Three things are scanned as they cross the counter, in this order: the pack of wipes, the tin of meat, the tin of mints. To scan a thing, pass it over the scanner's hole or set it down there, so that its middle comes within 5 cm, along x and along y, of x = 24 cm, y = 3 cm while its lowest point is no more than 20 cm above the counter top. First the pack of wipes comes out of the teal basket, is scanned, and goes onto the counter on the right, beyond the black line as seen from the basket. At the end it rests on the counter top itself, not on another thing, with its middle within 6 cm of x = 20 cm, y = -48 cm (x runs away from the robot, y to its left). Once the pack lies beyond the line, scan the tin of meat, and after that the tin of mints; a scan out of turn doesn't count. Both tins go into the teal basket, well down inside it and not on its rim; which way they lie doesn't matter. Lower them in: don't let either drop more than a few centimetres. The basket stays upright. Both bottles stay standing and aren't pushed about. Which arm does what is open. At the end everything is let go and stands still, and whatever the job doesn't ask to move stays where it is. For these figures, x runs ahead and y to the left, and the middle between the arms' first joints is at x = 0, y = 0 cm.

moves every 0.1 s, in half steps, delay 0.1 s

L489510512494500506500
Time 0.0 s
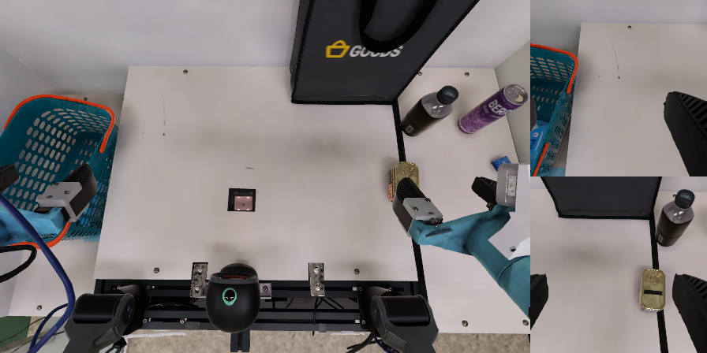C574 R569595278498567574600501503096 L427593281502563578600497500097

L478520522489500509500
L456536539481500518500
L444548552475500519500
L422562557468502521500
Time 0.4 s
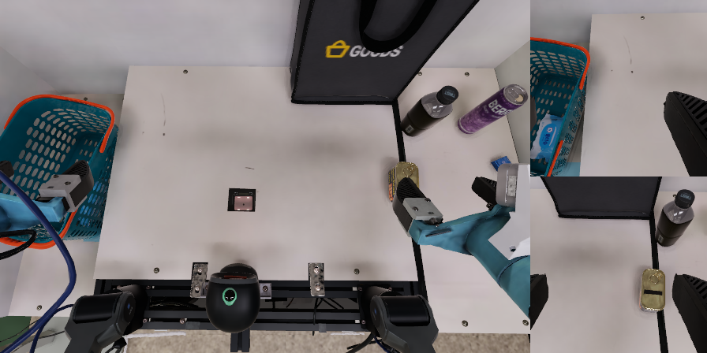C574 R569595278498567574600501503096 L420598285495570571600506501097

L404570557466504521500
L388576548467506515500
L382578540469508511500
L380582525470510506500
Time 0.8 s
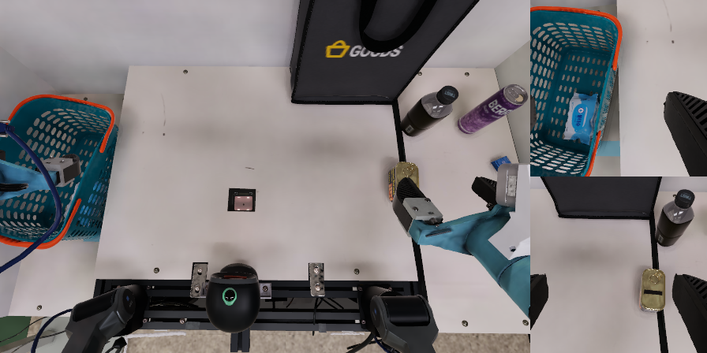C574 R569595278498567574600501503096 L402613293489585552599515497097

L377580515473510503500
L380582501479510497500
L381586491482508495500
L395598484484508491500
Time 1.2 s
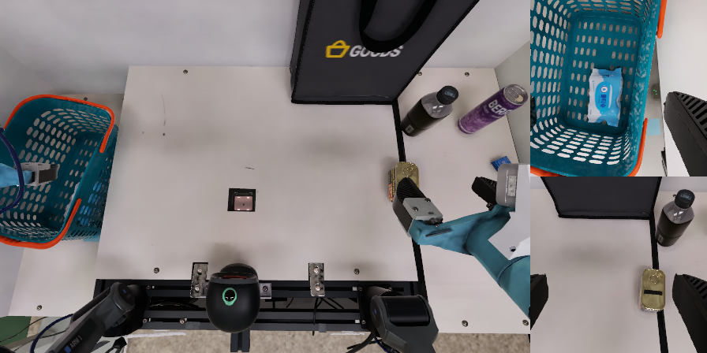C574 R569595278498567574600501503096 L384627292491592539599514491097

L405608480487508487500
L432624481489508483500
L454638482489508481500
L480644492490506478500
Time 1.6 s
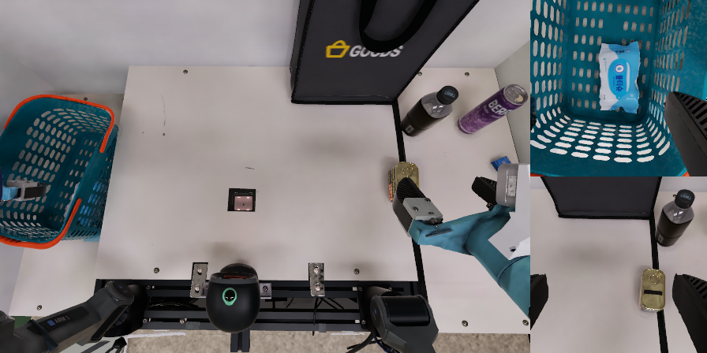C574 R569595278498567574600501503096 L369646288499595530599505487097

L494644499490506478500
L502626503492504481500
L503608505493502483500
L503576505497500488500
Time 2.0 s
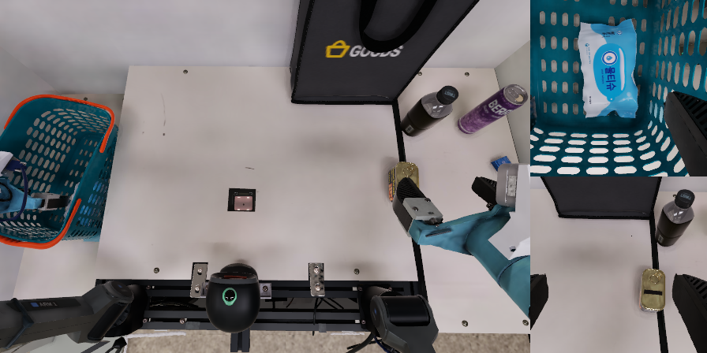C574 R569595278498567574600501503096 L368669286512597523598492483097

L502554503499500491500
L501530502
L502514503
L504506502
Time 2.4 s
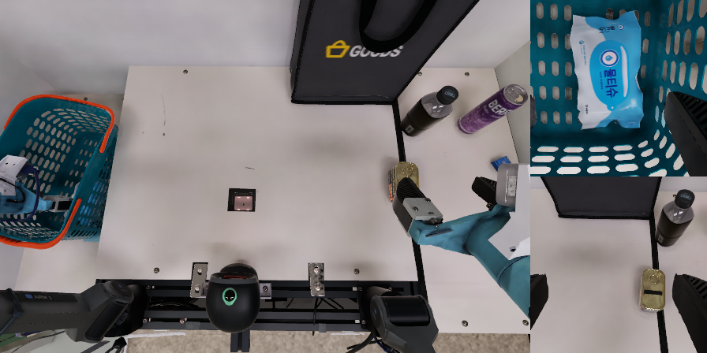C574 R569595278498567574600501503096 L367678287515597522598489482097

L504504502
L504504502
L504504502
L504504502
L504504502
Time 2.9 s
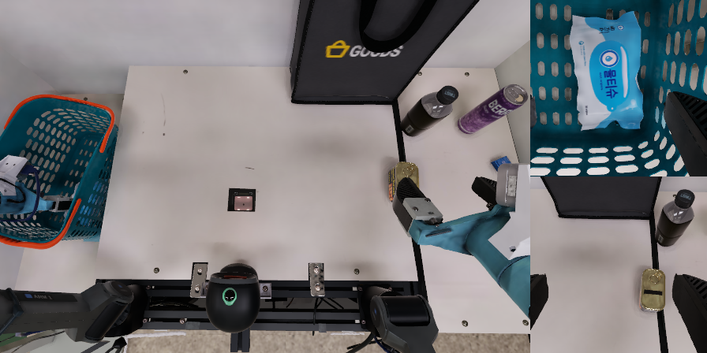C574 R569595278498567574600501503096 L367678287515596522598488482097

hold
hold
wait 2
L500514500493498497500
L499526503488498493500
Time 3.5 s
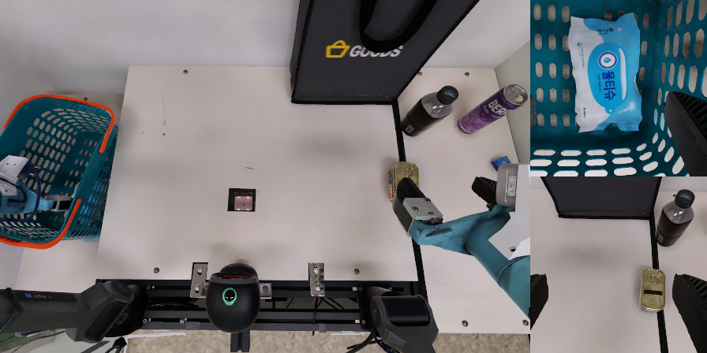C574 R569595278498567574600501503096 L368679287516596522598487483097

L497546507478498488500
L499558510469498487500
L507570507473498489500
L514576503478500493500
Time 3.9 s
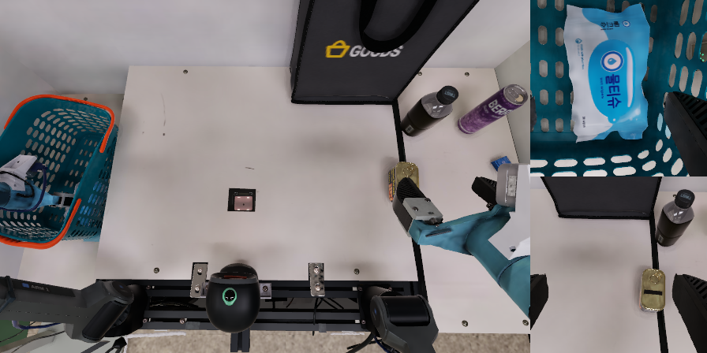C574 R569595278498567574600501503096 L367687288522597512597480487097

L513568498488500496500
L508560502494502502500
L504544502
L506534501
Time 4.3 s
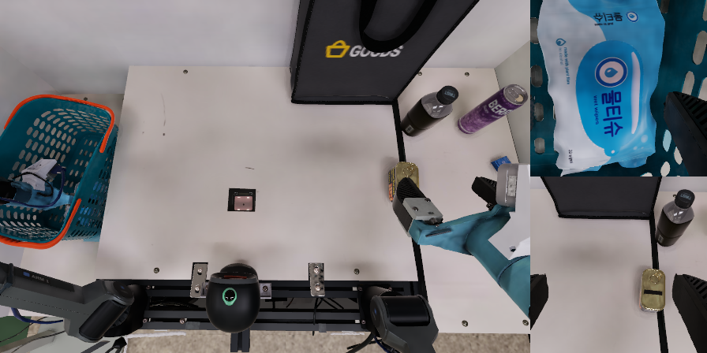C574 R569595278498567574600501503096 L370699288525597505596476489097

L506518501
L504508502
L503502505
L503500505
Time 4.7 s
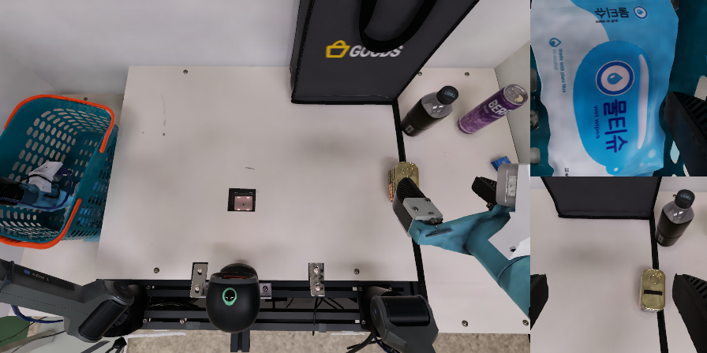C574 R569595278498567574600501503096 L370702287524597504597477489097

L505500504
L505498504
L502498503
L504498502
L504498502
L504498502
L502498503
L502498503
L502498503
L502498503
L502498503
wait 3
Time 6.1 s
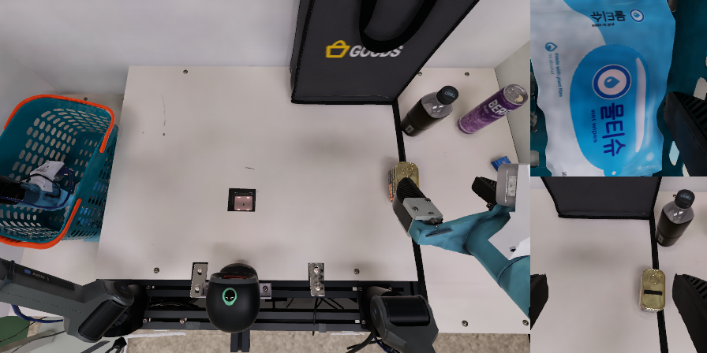C574 R569595278498567574600501503096 L371702288524597504597477489097

hold
L500500500500500500460
L500498500500500500460
L498500501500500500460
L498500501500500500460
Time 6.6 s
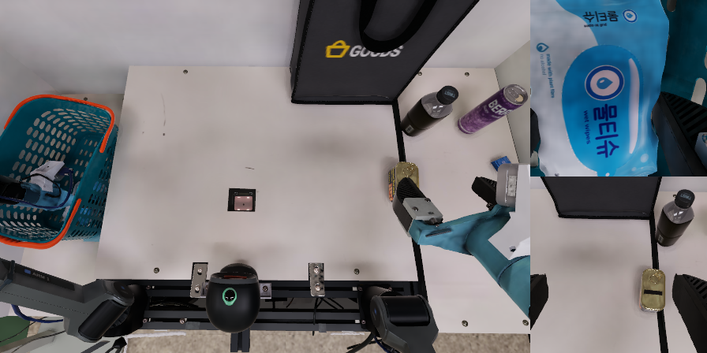C574 R569595278498567574600501503096 L371702288524597504596476488077

L498500501500500500460
L498500501500500500460
L498500501500500500460
L496482501
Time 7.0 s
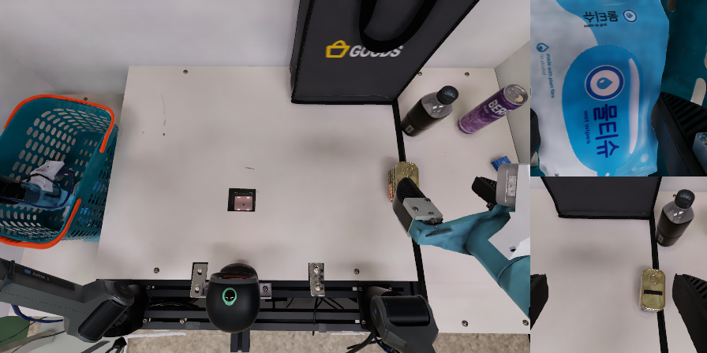C574 R569595278498567574600501503096 L371702288524597504596476488076

L491464501
L484432501
L477404501501498502490
L479374502508498509490
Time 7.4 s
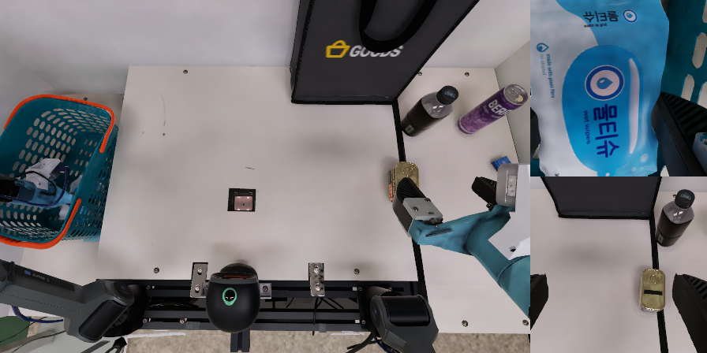C574 R569595278498567574600501503096 L370695289525597504596475487076

L484356498515496512490
L492344496520496515490
L498342494523496516490
L504346495525496519490
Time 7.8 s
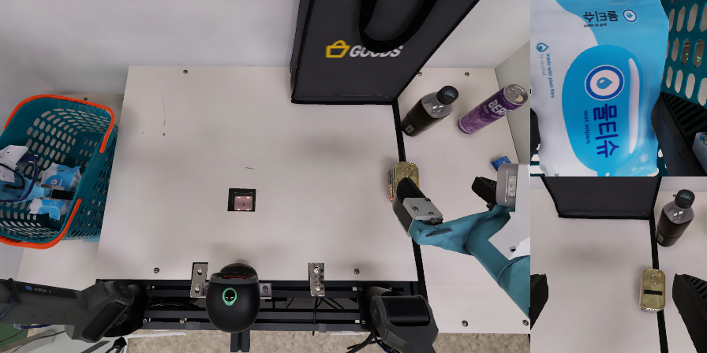C574 R569595278498567574600501503096 L367670290516598514598486486076

L508352497527494518490
L506374498525494519490
L503392498524494518490
L502420499520494515490
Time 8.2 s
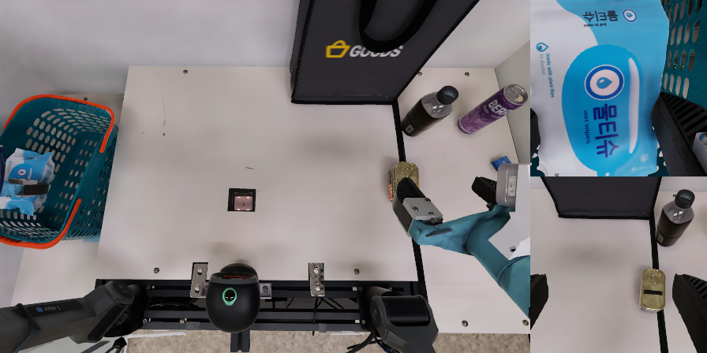C574 R569595278498567574600501503096 L367651290506596526599497487076

L502440499515494512490
L502466499509496506490
L501482497505498504490
L501490497
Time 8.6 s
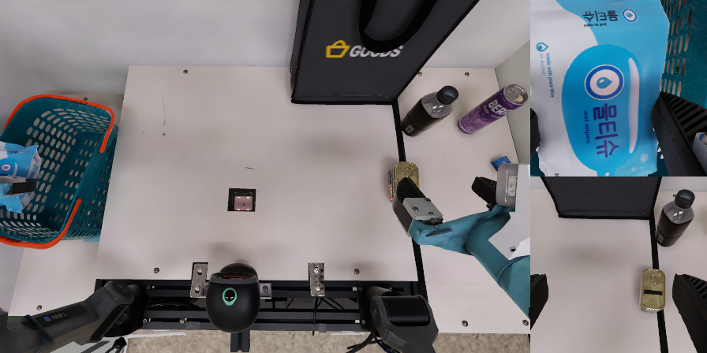C574 R569595278498567574600501503096 L368642290501595532599503488076

L499492498
L497492499
L497490499
L497490499
L497490499
L497490499
L497490499
L497492499
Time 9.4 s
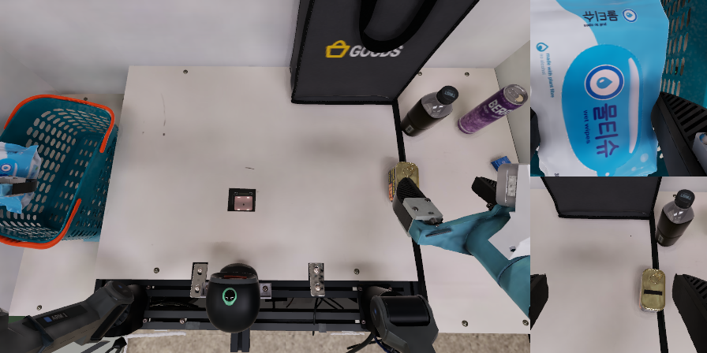C574 R569595278498567574600501503096 L368642290500595532599503488076

L497496499
hold
hold
hold
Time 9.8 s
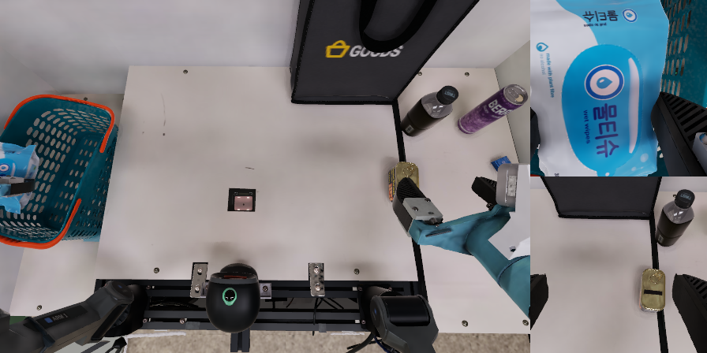C574 R569595278498567574600501503096 L368641289500594533599504489076

hold
L520498501
L539498500499500498490
L573496497498500497490
L600494498495500496490
L629494495493500497490
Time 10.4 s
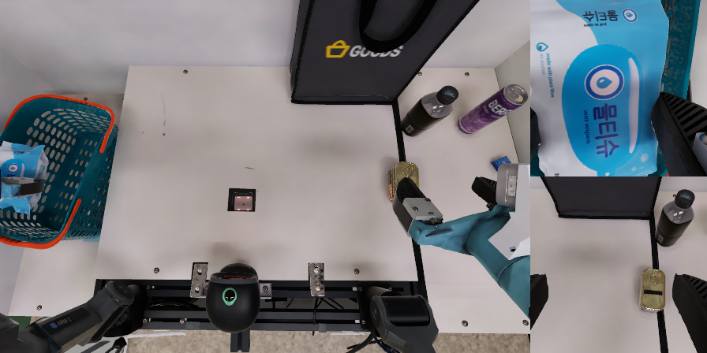C574 R569595278498567574600501503096 L376640289501594533599503489076

L647494493493500497490
L655496495493500497490
L655498497493500497490
L645502494493498497490
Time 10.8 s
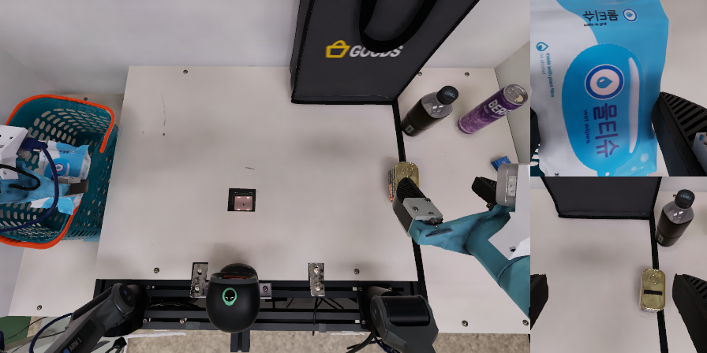C574 R569595278498567574600501503096 L401639289504595531599501487076

L636506491493498497490
L626510488494498499490
L622512488
L623514493496498501490
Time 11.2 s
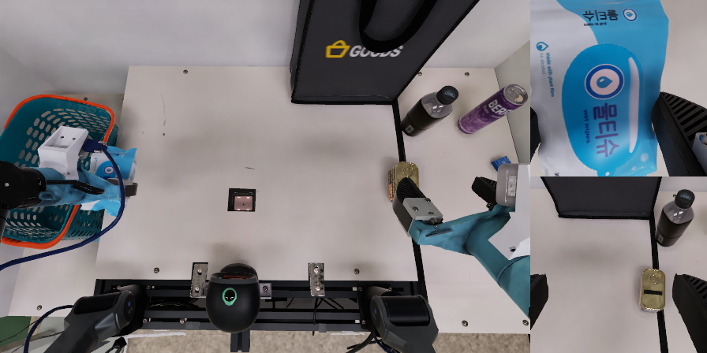C574 R569595278498567574600501503096 L426639287506596527599498485076

L624514499496498501490
L635516501496498501490
L646518503494498502490
L653518506496498501490
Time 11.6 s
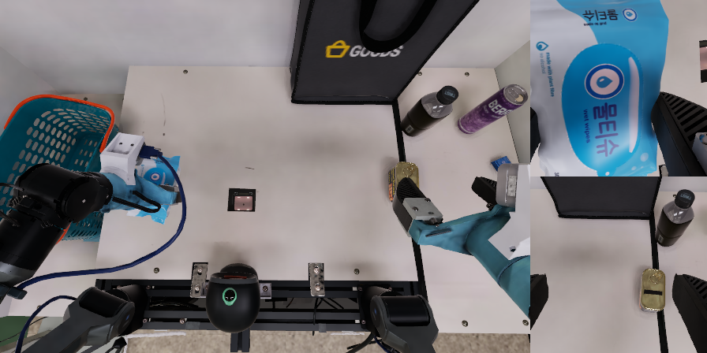C574 R569595278498567574600501503096 L449642284507597522599497484076

L657516508496498501490
L661518507496500498490
L663518506495500496490
L664524501489502491490
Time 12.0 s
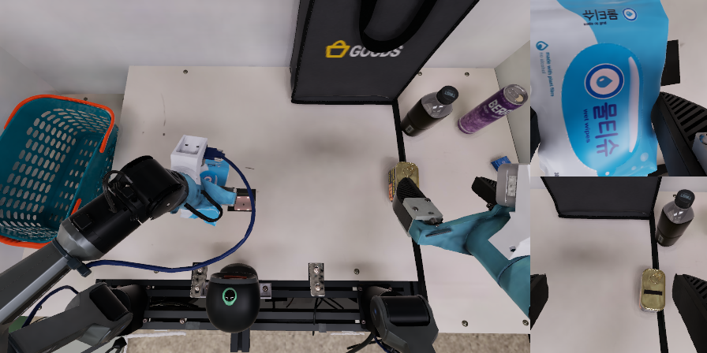C574 R569595278498567574600501503096 L479646284508598517599495484076

L665528498484502484490
L657540494479504480490
L648548490479504480490
L601564493487504484490
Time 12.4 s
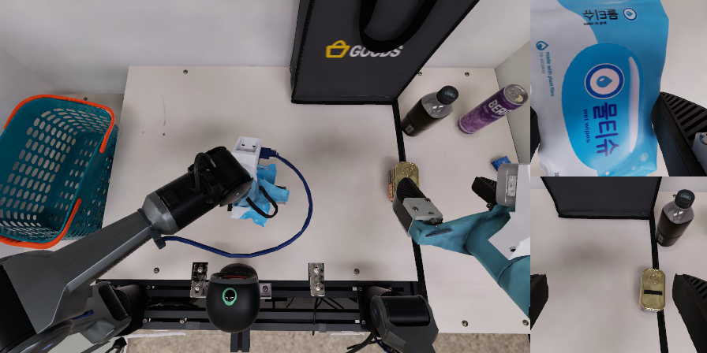C574 R569595278498567574600501503096 L504652283517598506597484484076

L560576496494502492490
L526568499
L511556502
L506534501
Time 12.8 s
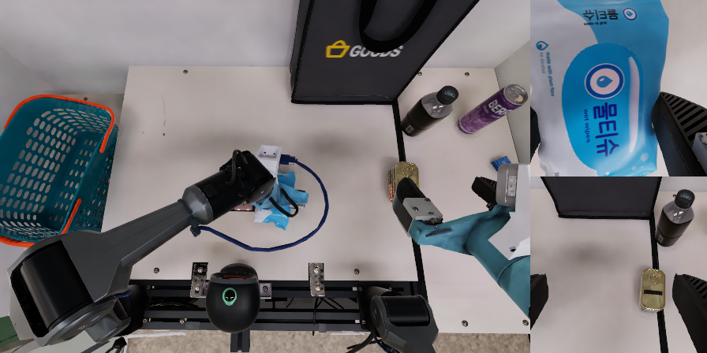C574 R569595278498567574600501503096 L511662283521598503597480485076

L506516501
L506508501
L504506499
L504506499
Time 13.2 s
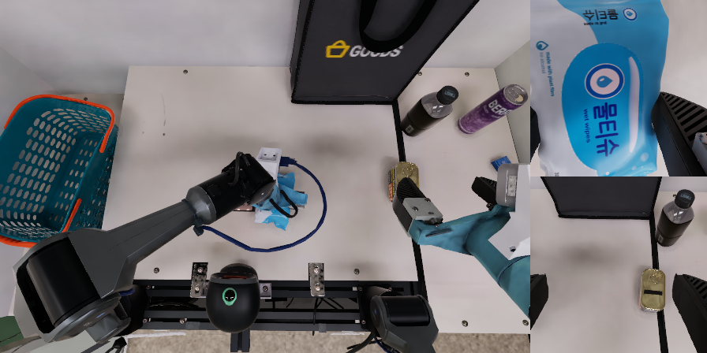C574 R569595278498567574600501503096 L511664283521598503597480485076

L504506499
L504506499
L504506499
L503506501
L503504501
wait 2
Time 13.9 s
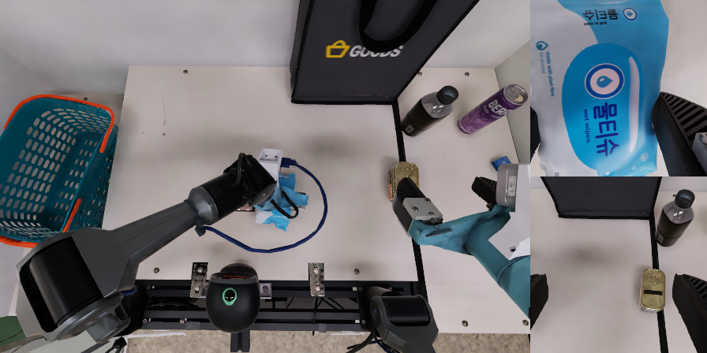C574 R569595278498567574600501503096 L512665282521598503597480484076

hold
L499500503500502500522
L499498503500502500522
L495482503504500499517
L491464504506498498500
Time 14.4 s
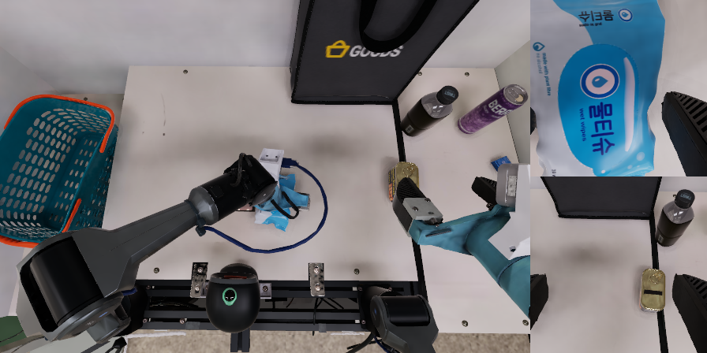C574 R569595278498567574600501503096 L512665283521598503597480483094

R492510510493500504500 L479434504511496498500
R483520518489502509500 L467412505514496500500
R465540533480504513500 L422418506514496507500
R452554547472506516500 L383432509514496510500
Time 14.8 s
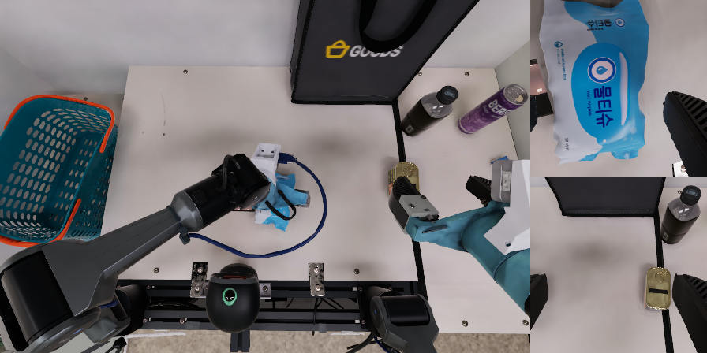C574 R567597280495570572600504503096 L510654283523597510596479482095

R435570553467512515500 L351456508513496516500
R420580553465514512500 L334476510511496519500
R400584545468516507500 L328484509509498521500
R391586539473516503500 L330486508509500521500
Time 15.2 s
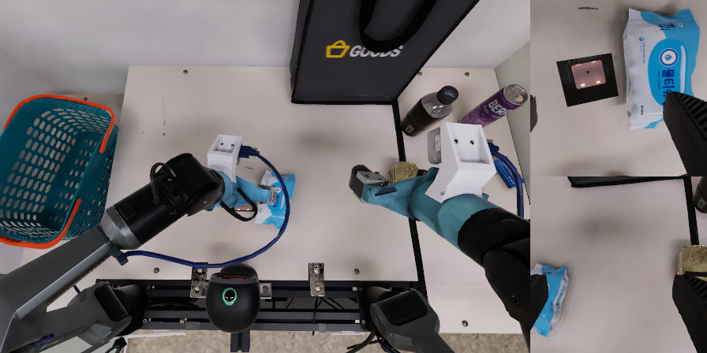C574 R554609286491583555599512497096 L488645285518597518597485483095

R380586525482516498500 L334484508511500519500
R375588514484516494500 L340484506511500519500
R374586495492514491500 L361488504507500517500
R376586484497512488500 L380492501506500516500
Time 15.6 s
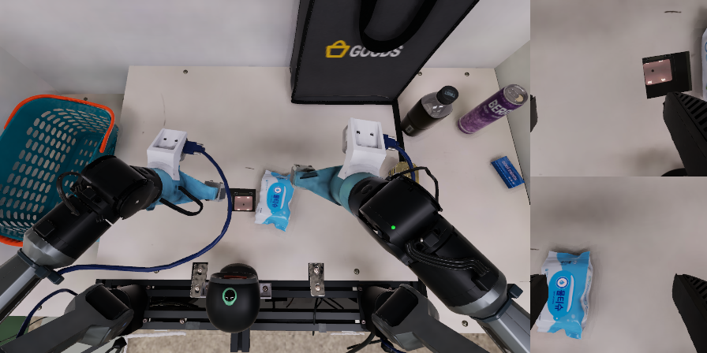C574 R531628288499591541599507487096 L460641288510596525598495483095

R392572479503510491500 L411496497503500512500
R408560477507508493500 L433498494501500509500
R433542482507504496500 L458500492497500507500
R451530487508502497500 L474504491496500505500
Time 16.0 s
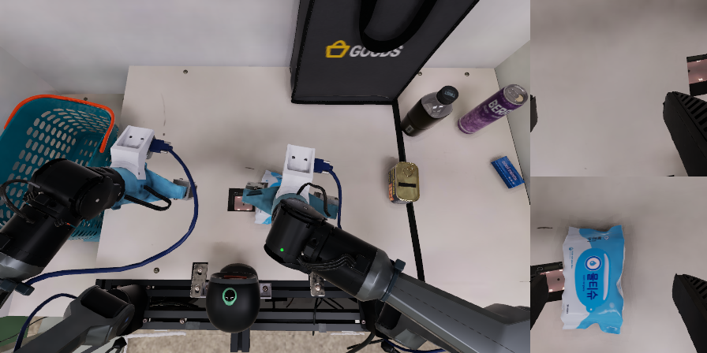C574 R517639283505591541599502483096 L450640289506596528598499482095

R472514497506502498500 L486504490
R486504504 L489504491
R494500506 L489504491
R497498507 L490504492
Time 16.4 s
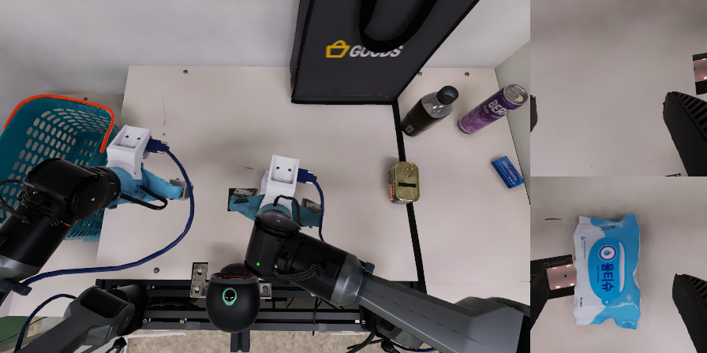C574 R512642282507590543598501482096 L448640289506596528598499482095

R497498507 L490504492
R498500508 L492504491
R498500508 L492504491
R497498507 L492504491
R497498507 L490504492
R498500508 L490504492
R498500508 L492504491
R497498507 L493504493
R497500507 L493504493
R498500508 L493504493
R498500508 L493504493
R497500507 L494504494
R497500507 L494502494
R498500508 L494502494
R497500507 L495502496
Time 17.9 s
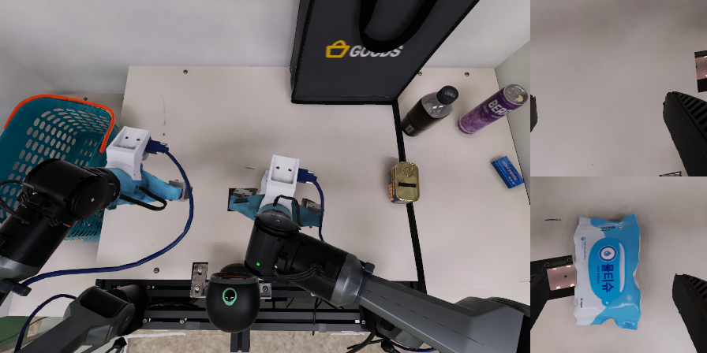C574 R512642282507590543598501482096 L448640288505596527598500482095

R497500507 L493502497
R498500508 L495502496
R498500508 L495502496
R497500507 L495502496
R497500507 L496502498
R497500507 L496502498
R497510507493498500500 L495502496
R498520504484500501500 L496502498
R493536504468498502500 L496502498
R489550505457496505500 L496502498
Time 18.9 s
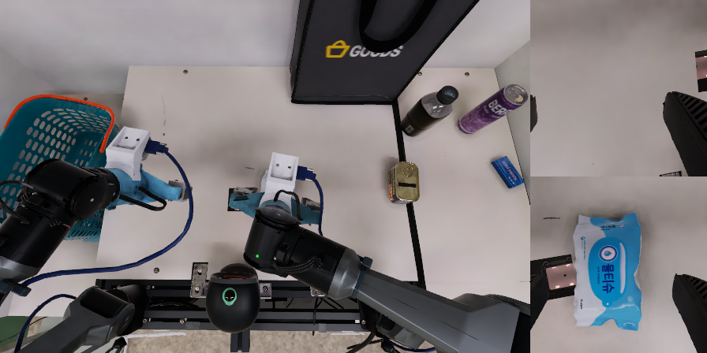C574 R512643282507592539598501481096 L448640288505596527598500482095

R486570507453494505500 L496502498
R486586507451494506500 L496502498
R488588503467496505500 L496502498
R491584501481498503500 L496502498
